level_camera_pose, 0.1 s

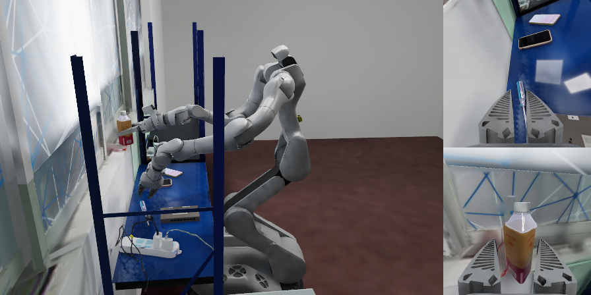R -520 620 1960, -95 28 10, 10 0 99, 112. L -367 853 1675, -38 81 45, 93 34 17, 36. Base. Camera 931, 0 34 94, 100 0 0
R370655740405528510510500599112 L408713669462581545593534517036 B500500500

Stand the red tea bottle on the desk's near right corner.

R369654740405528510510500599069 L408713669462581545593534517037
